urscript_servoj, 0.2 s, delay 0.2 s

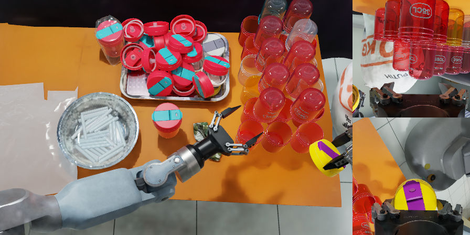R joints -110 -28 42 84 -109 17 72, 339 -347 270, -24 59 -77, -72 43 55, 82. L joints 22 -67 58 -78 135 27 7, 467 -199 195, 55 -84 0, 84 55 -7, 92. Camera 115 2 1086, 37 0 -93, -1 -100 0
servoj([-1.9202, -0.4846, 0.7367, 1.4626, -1.8989, 0.2970, 1.2653]) # right
rq_move(53) # right
servoj([0.3901, -1.1753, 1.0073, -1.3651, 2.3614, 0.4699, 0.1293]) # left
rq_move(28) # left

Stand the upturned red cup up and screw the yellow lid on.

servoj([-1.8785, -0.4945, 0.6968, 1.4772, -1.9321, 0.2729, 1.2430]) # right
rq_move(79) # right
servoj([0.4359, -1.2185, 0.9580, -1.2814, 2.4309, 0.4853, 0.1239]) # left
rq_move(29) # left
